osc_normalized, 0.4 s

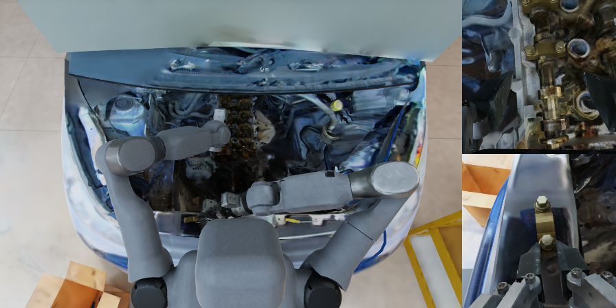R 232 132 956, -4 71 -70, 100 7 1, 16. L 652 52 913, 60 -6 -79, -11 -99 -1, 65. Camera -32 22 1986, 46 0 -89, 1 -100 1

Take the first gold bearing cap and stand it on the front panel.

[-0.003, -0.003, -0.061, 0.008, 0.000, -0.015, 0.18, 0.097, -0.006, -0.089, -0.007, -0.004, 0.135, -0.50]
